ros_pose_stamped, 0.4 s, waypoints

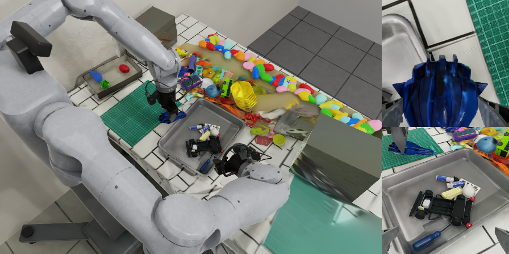R 357 -353 188, 34 72 -60, 91 -43 -1, 78. L 379 -57 100, -8 -10 -99, 31 94 -12, 58. Camera -79 -604 1050, 41 39 -82, 69 -73 0
right_pose: {position: {x: 0.3568, y: -0.3534, z: 0.1883}, orientation: {x: -0.756, y: -0.479, z: -0.375, w: 0.241}}
right_gripper: {position: 0.0784}
left_pose: {position: {x: 0.3794, y: -0.0566, z: 0.0995}, orientation: {x: -0.158, y: -0.985, z: 0.054, w: 0.034}}
left_gripper: {position: 0.0584}

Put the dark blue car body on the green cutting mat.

right_pose: {position: {x: 0.3568, y: -0.3535, z: 0.1882}, orientation: {x: -0.756, y: -0.479, z: -0.375, w: 0.241}}
left_pose: {position: {x: 0.3978, y: 0.0455, z: 0.0789}, orientation: {x: -0.111, y: -0.991, z: 0.009, w: -0.072}}
left_gripper: {position: 0.0177}
